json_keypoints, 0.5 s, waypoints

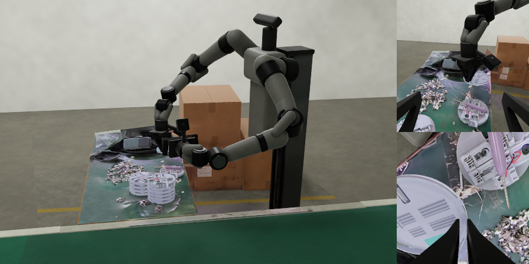R 420 -112 87, -1 7 -100, 71 70 4, 8. L 441 145 228, -1 -100 0, -100 1 0, 88. Camera 920 1698 850, -32 -88 -34, -94 35 0
{"right": {"points": [420.6, -120.5, 206.4, 410.1, -121.9, 86.1, 429.9, -102.5, 87.4]}, "left": {"points": [442.1, 265.4, 227.8, 387.2, 145.8, 227.4, 495.2, 145.0, 227.8]}}

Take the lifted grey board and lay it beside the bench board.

{"right": {"points": [420.3, -112.2, 170.3, 413.5, -119.4, 50.3, 427.8, -105.5, 50.3]}, "left": {"points": [441.2, 264.7, 227.8, 386.1, 144.9, 226.3, 495.7, 144.6, 226.9]}}
